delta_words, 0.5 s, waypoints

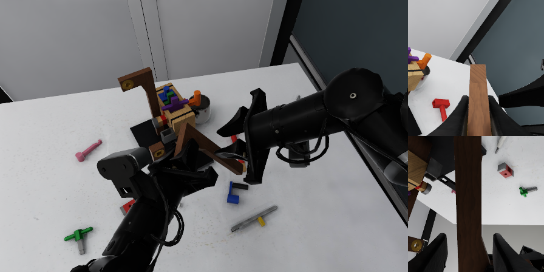R 36 372 250, -68 71 21, -15 14 -98, 36. L -28 361 233, 35 14 93, 79 -58 -21, 14. Camera 646, 0 81 58, 100 0 0

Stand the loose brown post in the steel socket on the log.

R left 1 down 3 away 1 tipaway 2 ccw 1 tipright 1 open 1 L right 10 up 11 away 60 tipnear 4 cw 12 tipleft 9 close 14
